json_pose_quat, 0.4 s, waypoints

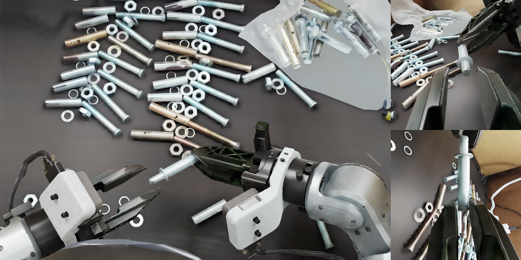R 269 -9 90, 24 90 -35, 53 18 83, 10. L 231 51 103, 58 -79 -20, -81 -59 0, 25. Camera 85 -19 759, 31 3 -95, 9 -100 0
{"right": {"position": [0.269, -0.009, 0.090], "rotation": [0.062, -0.297, -0.767, -0.566], "gripper": 0.010}, "left": {"position": [0.231, 0.051, 0.103], "rotation": [0.285, 0.692, -0.351, 0.563], "gripper": 0.025}}

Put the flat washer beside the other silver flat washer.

{"right": {"position": [0.270, -0.009, 0.090], "gripper": 0.000}, "left": {"position": [0.233, 0.048, 0.101], "rotation": [0.282, 0.698, -0.344, 0.562], "gripper": 0.026}}
